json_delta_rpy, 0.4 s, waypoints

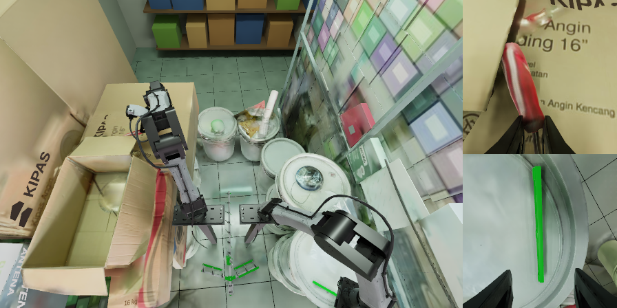R -288 -392 104, -3 -8 -100, -87 48 -1, 52. L 350 387 277, -10 71 -70, 99 12 -1, 18. Camera -188 13 994, 49 -2 -87, -2 -100 1

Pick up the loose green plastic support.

{"right": {"position": {"x": -3.0, "y": -3.4, "z": -48.4}, "rotation": {"roll": 3.0, "pitch": -1.8, "yaw": 0.4}, "grip": 0.43}, "left": {"position": {"x": 26.8, "y": -3.5, "z": 6.6}, "rotation": {"roll": -0.2, "pitch": -0.1, "yaw": 0.1}, "grip": 0.00}}
